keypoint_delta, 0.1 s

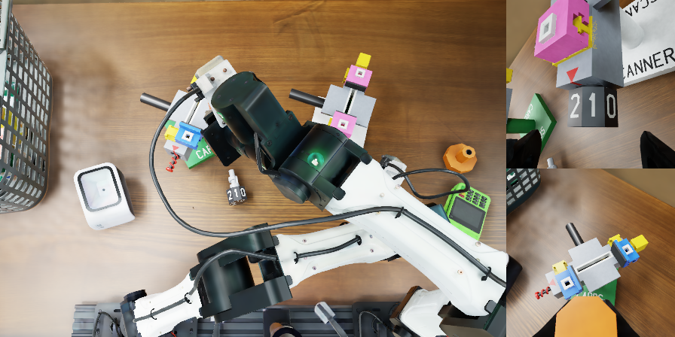R -63 603 284, -49 64 59, 77 0 64, 20. L 154 781 243, -25 52 82, 66 71 -25, 66. Camera 906, -1 95 30, 100 1 0

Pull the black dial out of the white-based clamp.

R500500500515500513485500487 L497507512496496500502503498
